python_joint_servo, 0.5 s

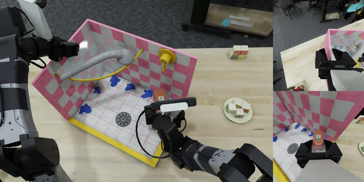R joints 44 98 36 34 32 15, 380 -16 81, 91 15 -39, 16 -99 0, 57. L joints 17 108 124 -64 32 30, 490 295 312, 69 -33 -64, -43 -90 1, 40. Camera 8 7 843, 49 9 -87, 5 -100 -7
right.servo_j([0.773, 1.707, 0.632, 0.598, 0.563, 0.264])
right.gripper.move(0.057)
left.servo_j([0.292, 1.893, 2.167, -1.117, 0.551, 0.527])
left.gripper.move(0.040)

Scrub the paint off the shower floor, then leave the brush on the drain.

right.servo_j([0.765, 1.726, 0.600, 0.655, 0.551, 0.261])
right.gripper.move(0.044)
left.servo_j([0.289, 1.897, 2.186, -1.133, 0.543, 0.532])
left.gripper.move(0.000)
